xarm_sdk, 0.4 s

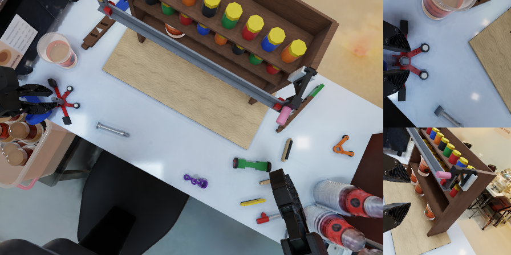R 354 -270 360, 72 47 -51, -2 -72 -69, 32. L 266 342 69, 38 -32 -87, -64 -77 1, 28. Camera 303 -47 840, 12 -4 -99, 47 -88 9
right.set_servo_cartesian([354.1, -270.3, 360.3, -126.2, -31.0, -36.4])
right.set_gripper_position(257)
left.set_servo_cartesian([265.6, 341.5, 69.1, 179.4, -29.8, -39.3])
left.set_gripper_position(227)

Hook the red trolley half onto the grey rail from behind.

right.set_servo_cartesian([354.0, -270.3, 360.2, -126.2, -31.0, -36.4])
right.set_gripper_position(262)
left.set_servo_cartesian([274.9, 333.4, 50.0, 179.4, -30.3, -39.8])
left.set_gripper_position(0)
